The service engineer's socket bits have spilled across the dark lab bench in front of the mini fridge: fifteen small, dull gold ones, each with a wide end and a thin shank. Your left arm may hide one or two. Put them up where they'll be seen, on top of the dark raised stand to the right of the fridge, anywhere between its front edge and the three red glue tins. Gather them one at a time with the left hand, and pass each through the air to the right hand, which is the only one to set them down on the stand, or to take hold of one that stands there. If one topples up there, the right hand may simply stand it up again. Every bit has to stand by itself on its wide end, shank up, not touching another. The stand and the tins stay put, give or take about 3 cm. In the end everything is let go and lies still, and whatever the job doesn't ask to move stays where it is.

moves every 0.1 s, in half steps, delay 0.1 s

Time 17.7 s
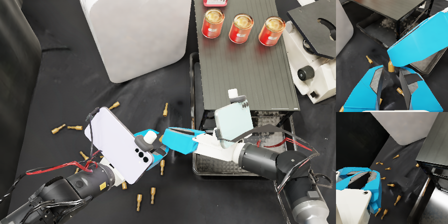C566 R499677318423547543564564543005 L494682312555564554569502428030

R540466517508512489495 L477484478484490498500
R553464526511514486495 L478490479477484498500
R563466536510516483495 L477494478474480495500
R569472541510516483495 L472500477472478494500
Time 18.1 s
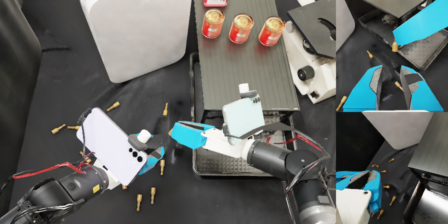C566 R505672322429550549570558542005 L491680309552568552572497431032

R569476541509516484495 L470506473472478497500
R569478538509514484495 L469510472472478497500
R569478538508514486495 L466512472472476497500
R567482537508512486495 L464518471474476498500
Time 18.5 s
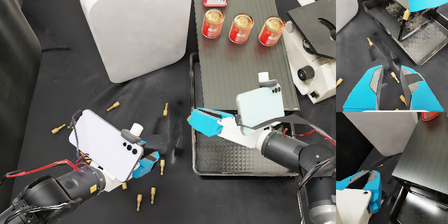C566 R517668329438553558578549539005 L487681305548574547580486441032

R567486537505510486495 L464522471474476498500
R567492537504510488495 L463524470474474498500
R567494537504508488495 L463526470474474498500
R567494537505508486495 L463528470474474498500
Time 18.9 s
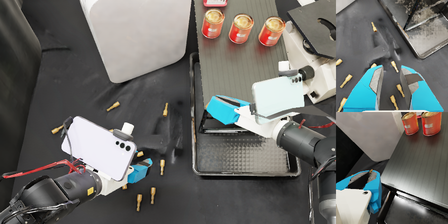C566 R529665336446555564584542535005 L482685300542580542586479454032

R564494538505508486495 L463532470476474499500
R566494539505508486495 L463538470476474499500
R567496540504510485495 L461542469474474501500
R569496541504510485495 L461544469474474501500
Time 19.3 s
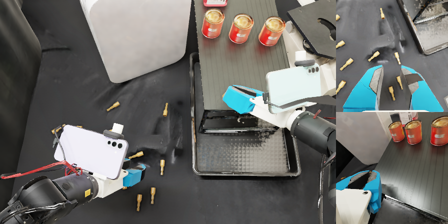C566 R539664342453556568588535532005 L478689296538584538591474468032

R571496542506510485495 L462544467476472502500
R574496545506512485495 L464546468475472504500
R576496546507514483495 L464546468475470504500
R576496549506514482495 L465548469476472505500
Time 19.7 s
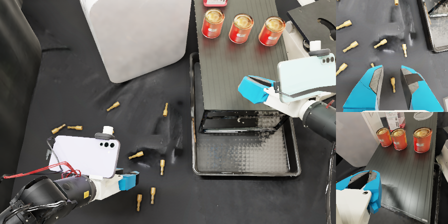C566 R549663349461558572592528528005 L474694293533588533594471485032

R576498549506514482495 L466550472475472507500
R578500550507514480495 L466552475474470508500
R573500546507514480495 L469548477474472508500
R554500535506512485495 L476536482481478506500
